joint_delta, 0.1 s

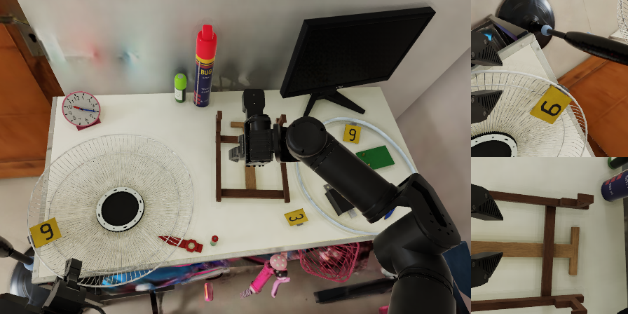R joints -68 -44 69 -83 -132 44 -69, 559 -218 101, 32 -6 -95, -7 -100 3, 44. L joints 30 38 -25 -142 69 -16 78, 315 243 49, 58 21 -79, 73 -56 39, 33. Camera 158 -11 893, 44 -20 -87, -15 -98 14

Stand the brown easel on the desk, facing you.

R500540504525491483490499 L515477520496496526492501
